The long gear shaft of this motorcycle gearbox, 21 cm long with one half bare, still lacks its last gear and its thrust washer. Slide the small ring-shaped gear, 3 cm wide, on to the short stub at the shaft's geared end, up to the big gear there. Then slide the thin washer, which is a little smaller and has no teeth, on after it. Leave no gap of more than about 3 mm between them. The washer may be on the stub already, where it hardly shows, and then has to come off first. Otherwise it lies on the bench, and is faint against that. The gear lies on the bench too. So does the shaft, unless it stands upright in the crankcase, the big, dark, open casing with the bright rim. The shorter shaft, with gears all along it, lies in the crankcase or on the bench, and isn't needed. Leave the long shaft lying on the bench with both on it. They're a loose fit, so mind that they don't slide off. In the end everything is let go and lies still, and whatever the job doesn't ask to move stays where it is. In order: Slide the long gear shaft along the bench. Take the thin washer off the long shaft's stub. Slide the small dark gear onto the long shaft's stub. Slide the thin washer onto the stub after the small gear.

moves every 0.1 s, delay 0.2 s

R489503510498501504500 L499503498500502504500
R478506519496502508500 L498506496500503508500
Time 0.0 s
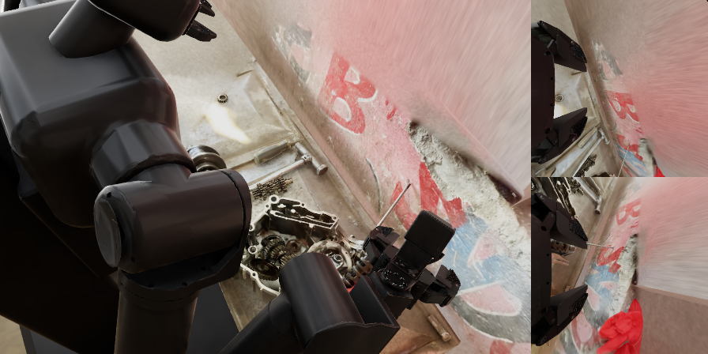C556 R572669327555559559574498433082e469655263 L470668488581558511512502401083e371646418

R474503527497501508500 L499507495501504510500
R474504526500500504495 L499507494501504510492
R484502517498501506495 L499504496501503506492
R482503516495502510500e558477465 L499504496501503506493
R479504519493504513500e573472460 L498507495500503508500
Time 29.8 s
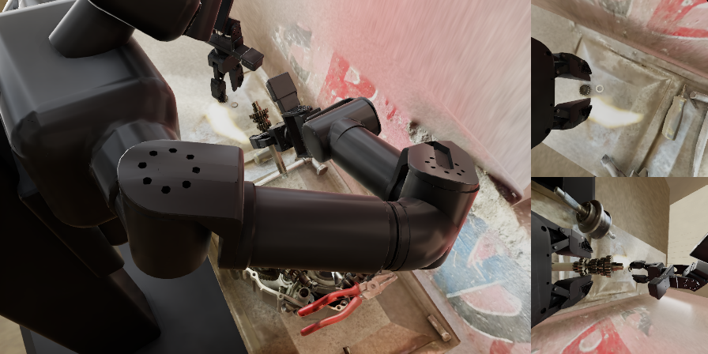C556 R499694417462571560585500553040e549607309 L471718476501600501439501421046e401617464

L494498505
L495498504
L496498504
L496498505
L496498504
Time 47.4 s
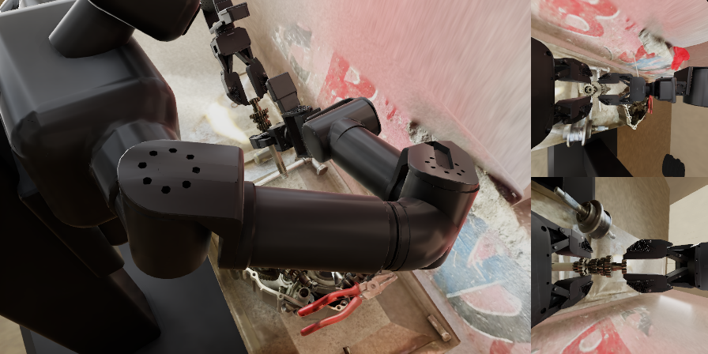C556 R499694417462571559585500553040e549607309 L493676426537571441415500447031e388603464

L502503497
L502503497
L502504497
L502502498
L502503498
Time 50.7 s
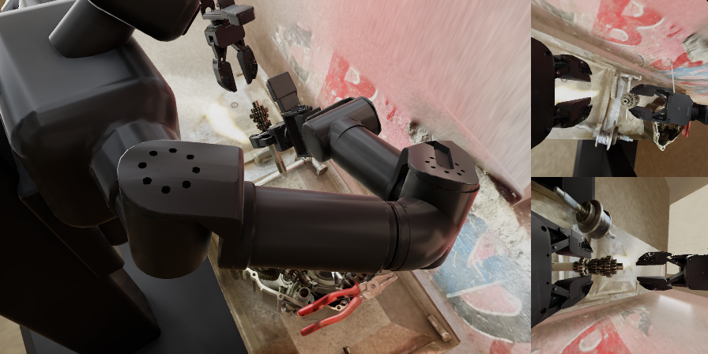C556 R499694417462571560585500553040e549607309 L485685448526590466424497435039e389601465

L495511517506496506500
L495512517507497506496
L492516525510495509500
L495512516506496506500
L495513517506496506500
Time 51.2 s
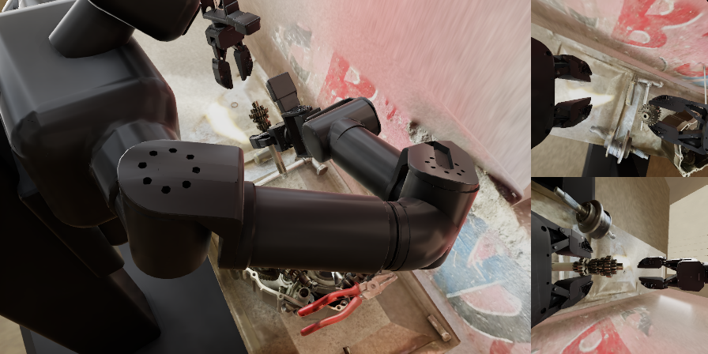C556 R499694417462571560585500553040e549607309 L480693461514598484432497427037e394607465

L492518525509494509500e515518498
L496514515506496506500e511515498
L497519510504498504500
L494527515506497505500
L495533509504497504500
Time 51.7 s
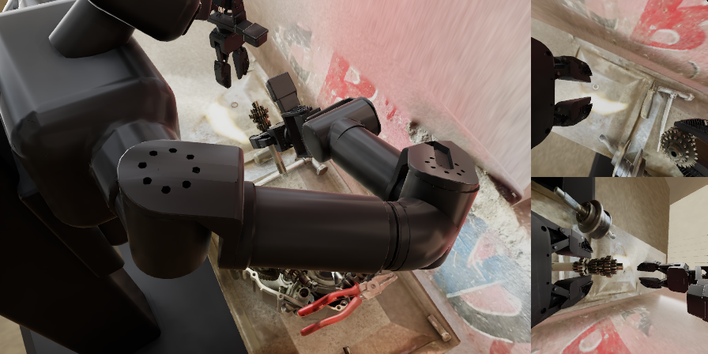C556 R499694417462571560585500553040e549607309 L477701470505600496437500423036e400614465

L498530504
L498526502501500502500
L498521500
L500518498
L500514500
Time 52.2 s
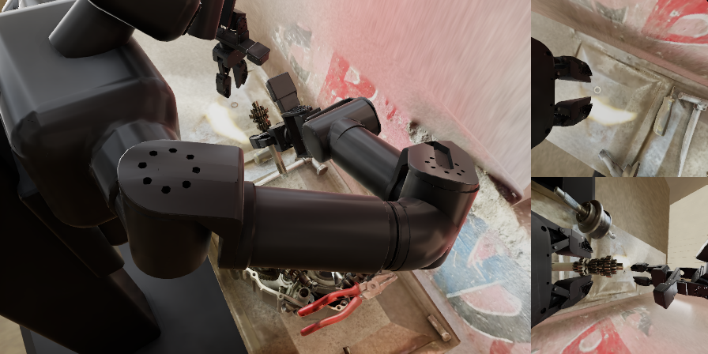C556 R499694417462571560585500553040e549607309 L476714473500600500439501421036e403619464

L500511499
L500509499
L500508499
L500507499
L500506499
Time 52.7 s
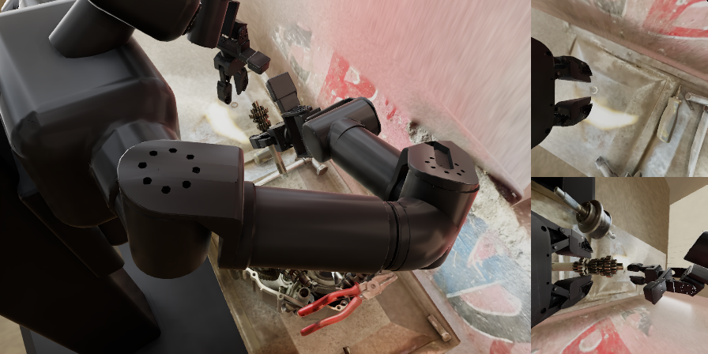C556 R499694417462571560585500553040e549607309 L476720473500600501439501421036e405622462

L500506499
L500506499
L500505499
L500503499
hold
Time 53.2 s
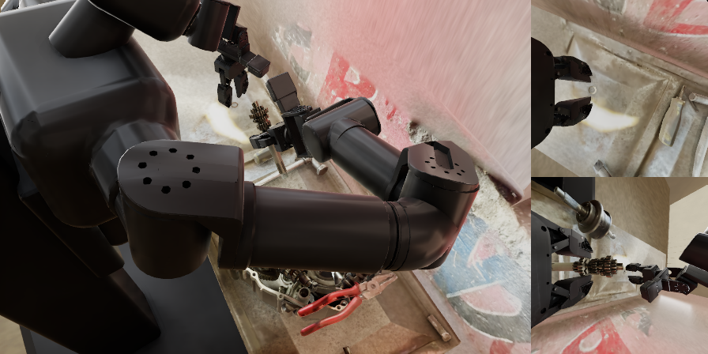C556 R499694417462571560585500553040e549607309 L476723473500600501439501421036e405623462

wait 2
L500502499
L500504500
L500506500
L500505500
L499505499
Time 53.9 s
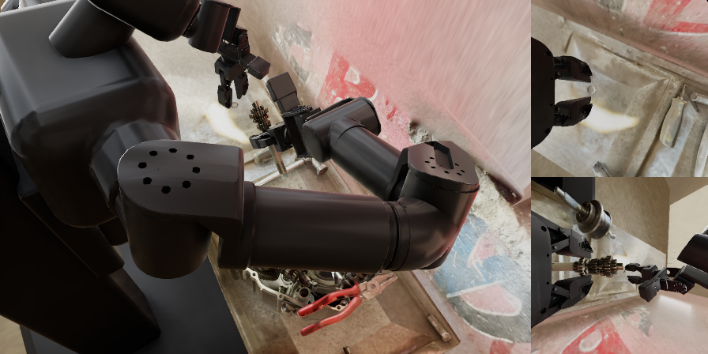C556 R499694417462571560585500553040e549607309 L476724473500600501439500421036e406624462

L499505500
L500505500
L500504500
L500504500
L500504500
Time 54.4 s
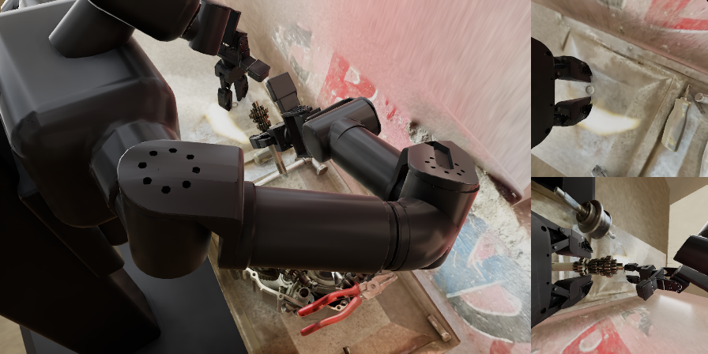C556 R499694417462571560585500553040e549607309 L476726473500600500439500421036e406625461

L500500500
hold
L500499500
L500498500
hold
L499499501500500500464
L499499502500500500465
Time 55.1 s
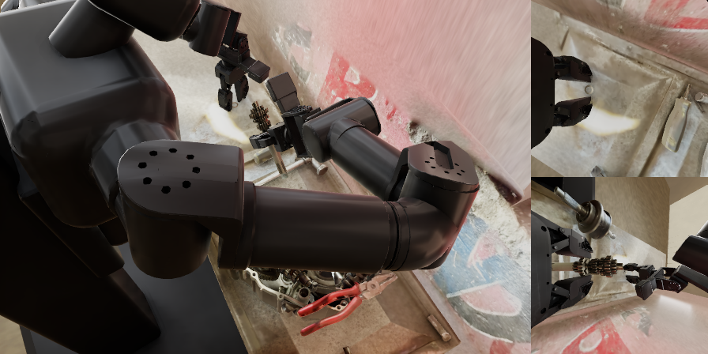C556 R499694417462571560585500553040e549607309 L476727473500600500438500421036e406625461

L498499502500500500474
L499499502500499500477
L498498502501499500477
L499498502501500500477
L500498502
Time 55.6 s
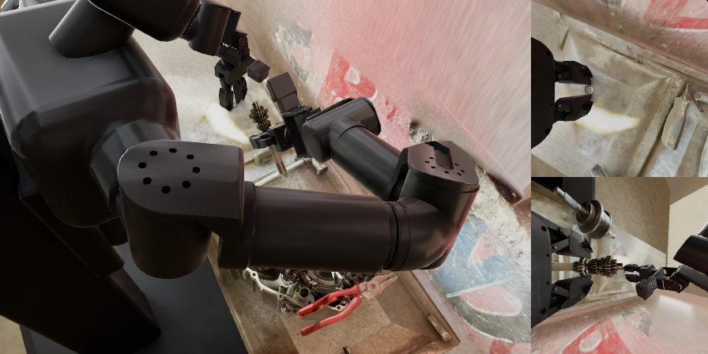C556 R499694417462571560585500553040e549607309 L476726473500600500439500421024e406625461

L500499503
L500499503
L500499502
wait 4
L500478500
L500455500
L504447501500500498490
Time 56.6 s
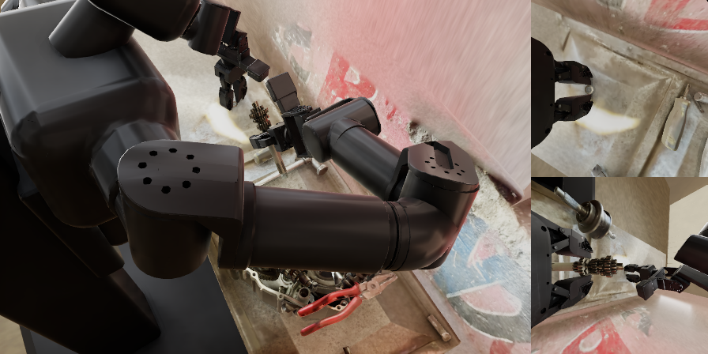C556 R499694417462571560585500553040e549607309 L475724473500600500438500421024e405624462

L505449499499501497490
L506456490496503495490
L509460485494504493490
L510467478490505491490
L511472473489506490490
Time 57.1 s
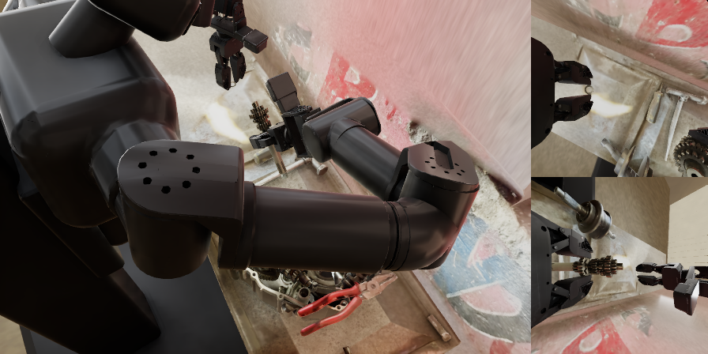C556 R499694417462571560585500553040e549607309 L476701470504600496436499423024e399613465

L510475472489506489490
L511475470488507489490
L510475471488507489490
L511475471488506489490
L510476471488506489490
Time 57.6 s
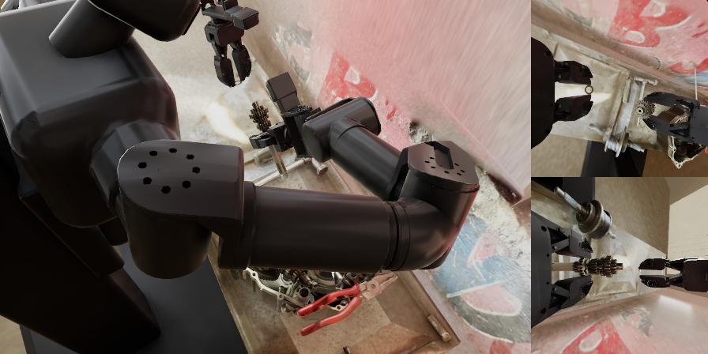C556 R499694417462571560585500553040e549607309 L483685453522593471426497433024e390603465

L511476470488507489490
L510476471488506489490
L510476472487506489490
L508484477490505492490
L507492482494503494490
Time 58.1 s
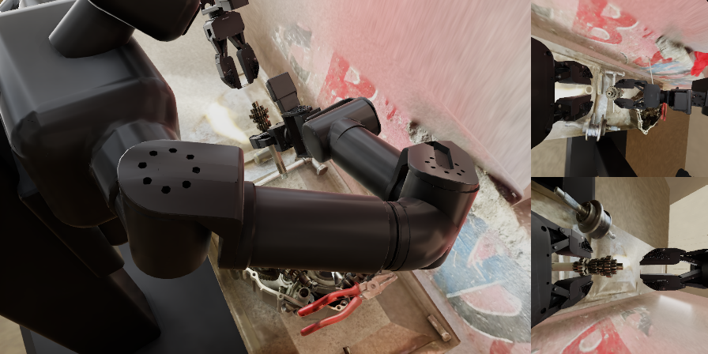C556 R499694417462571560585500553040e549607309 L488674438534580450419498442024e385597464

L506496484495502496490
L503498489496502498490
L504502492
L504506493
L504507493
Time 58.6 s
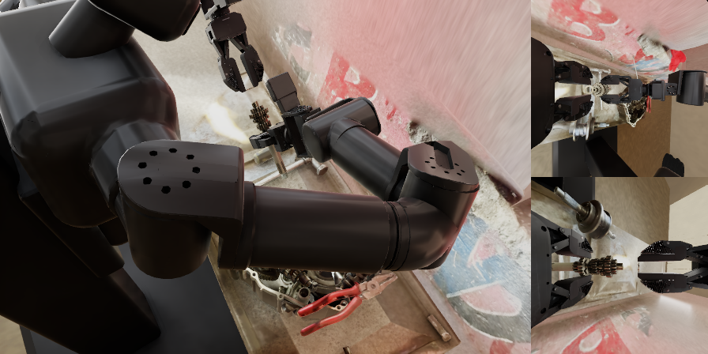C556 R499694417462571560585500553040e549607309 L491670431537571441415500447024e385598464

L503505494
L503504495
L502504495
L502505495
L503505495e501510498
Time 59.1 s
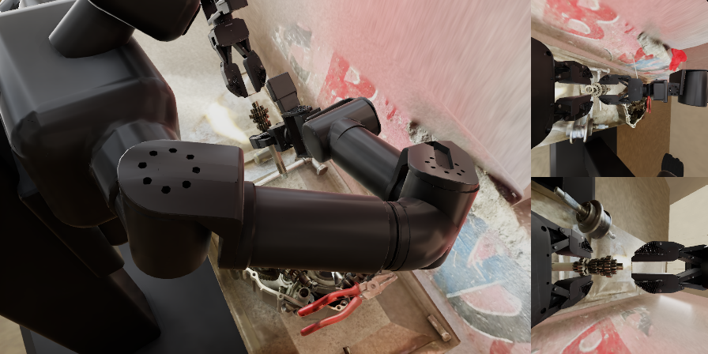C556 R499694417462571560585500553040e549607309 L492672429537571441416500446024e387601464

L502503496e500509498
L501500497
hold
hold
hold
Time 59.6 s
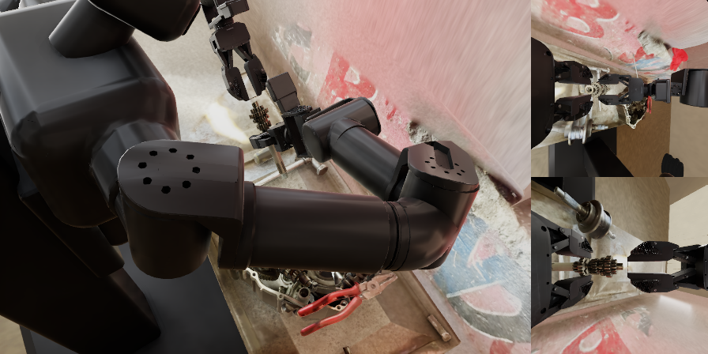C556 R499694417462571560585500553040e549607309 L493674428537571441416499446024e387603464

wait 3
L500502498
L500504497
L501505497
L500504498
L500504498
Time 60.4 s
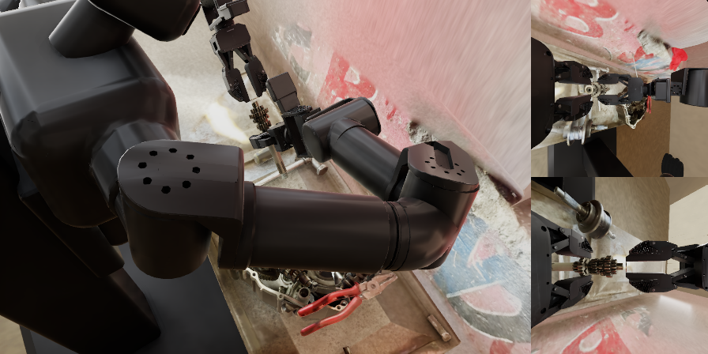C556 R499694417462571560585500553040e549607309 L493674427537571440415500447024e387604464

L501505498
L502505496
L501503498
L501503498
L502504497
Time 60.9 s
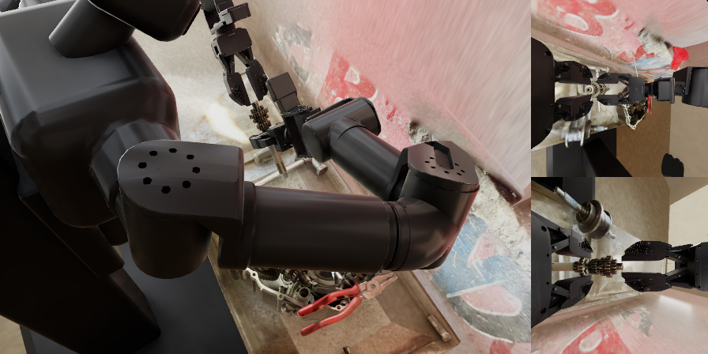C556 R499694417462571560585500553040e549607309 L494676426537571440415499447024e388606464

L502505496
L501503498
L501503498
L502504497
L502505496
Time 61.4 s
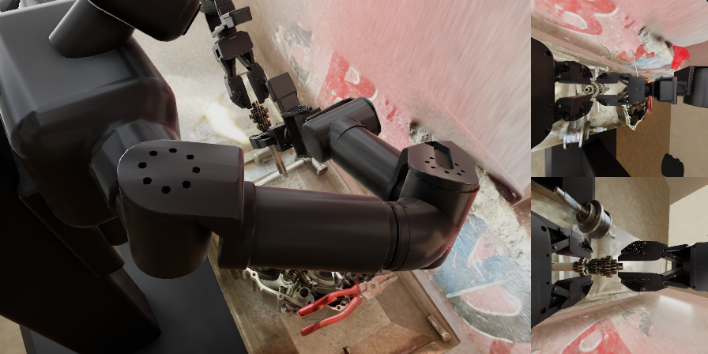C556 R499694417462571560585500553040e549607309 L494677424537571440415500447024e389607464

L501504498
R499498501 L500502498
R499497501 L500500500
R499498501
R499498501
R499498501
R499498501 L500499501500500500514
R500498501 L499499501500500500512
L498498502500500500509
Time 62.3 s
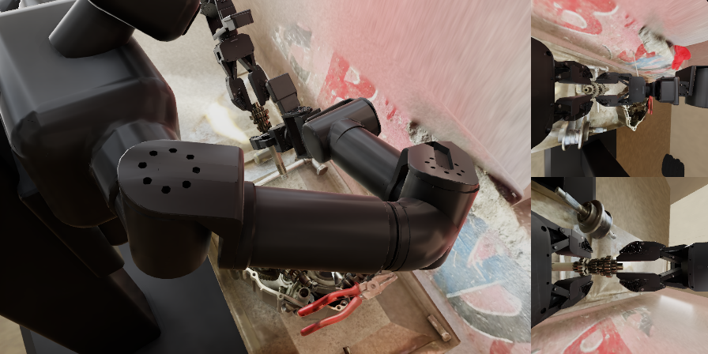C556 R499695416462571559585500553040e549607309 L495678424537571441415500447024e389608464

L498497503
R502501500 L493487511
R501503498 L488477520
R503504496496507501490 L487474525
R504506494493514502490 L487474525
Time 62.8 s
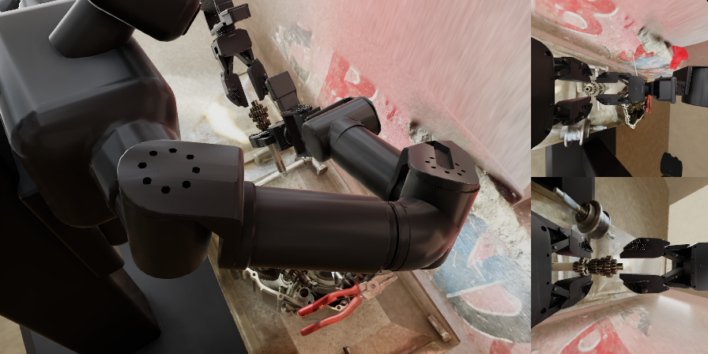C556 R499694417462571560585500553040e549607309 L492673427537571440415499447034e387603464

R502504494492516502490 L493484516
R500503494492516503490 L499495507
R500503494492516503490
R500504494492516502490
R500504494492516502490e495515501
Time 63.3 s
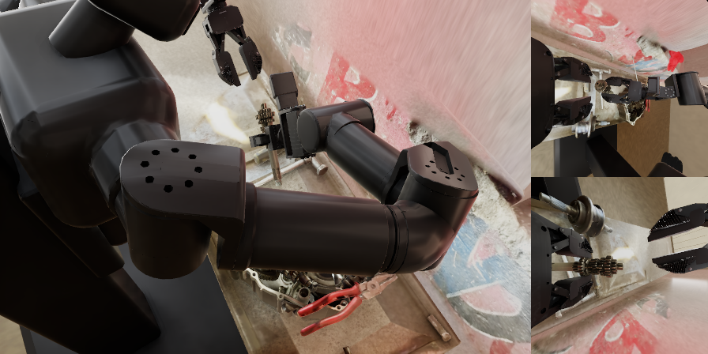C556 R501696414477578558596510525040e548609309 L489667433537571440415499447034e384595464

R500504493492516503490e495517500
R500505493492516503490
R502506492492516502490
R502507491492516503490
R503507490492516503490
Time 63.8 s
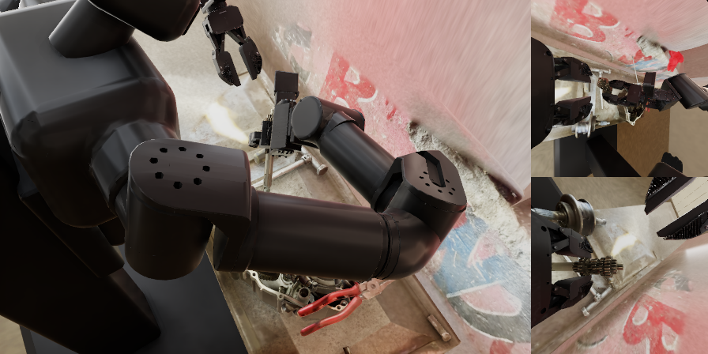C556 R503698410491586551599515492040e546615309 L489667433537571440415500447034e384595464

R504508490492517503490
R503508489492516503490
R502509487492516503490
R503509487492516503490e492518496
R502510486491516503490e492518496
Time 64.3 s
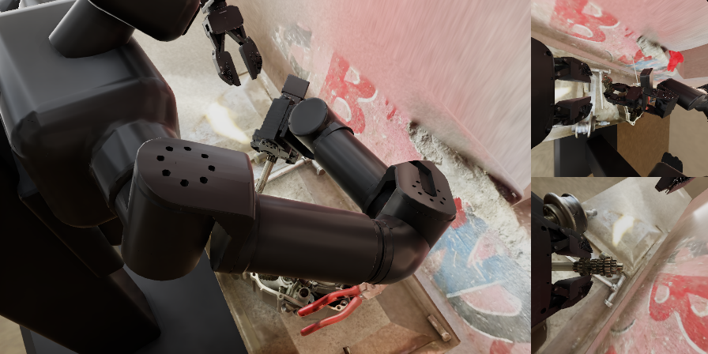C556 R506701405500592540591517462040e545619309 L489667433537571440415500447034e384595464

R503510485491517503490
R503510486492516503490
R502510486492516503490
R503510485492516503490
R502510485492516503490
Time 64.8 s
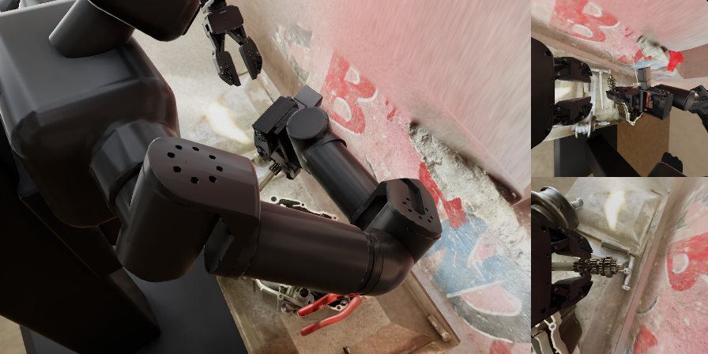C556 R509706398506597524573512433040e542626308 L489667433537571440415500447034e384595464

R502514487492513503490
R500518489493510504490
R499526491494506504490e498501506
R499532492495502505490e499501508
R499529494496499504490
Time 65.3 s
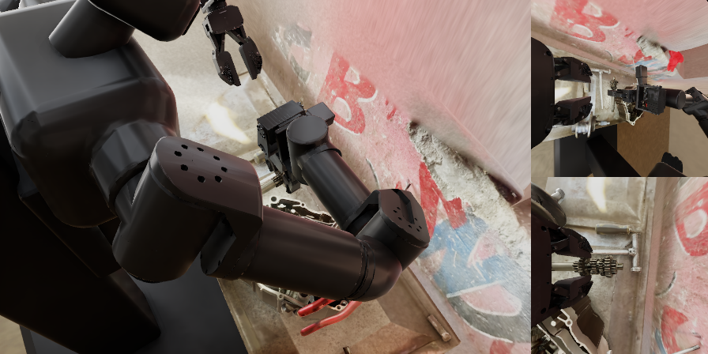C556 R511713392504599510554506416040e539630307 L489667433537571440415500447034e384595464

R499524494497499502490
R496515496
R496510496
R497506498
R496506498
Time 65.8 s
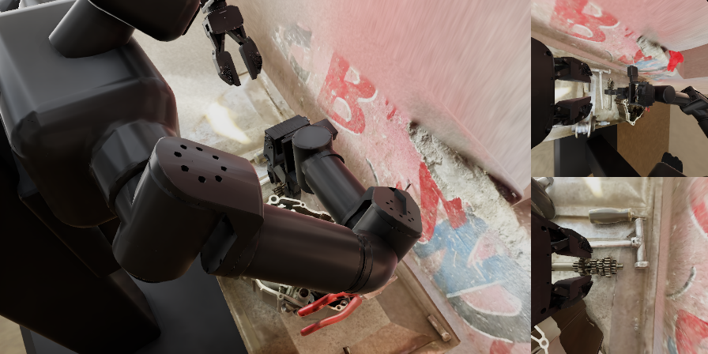C556 R511723390500600506552505415040e538631310 L489667433537571440415500447034e384595464

R496505497499498501514
R496503497499498501513e502497503
R496502498499499500511e502496502
R496504495499499500505
R495505494
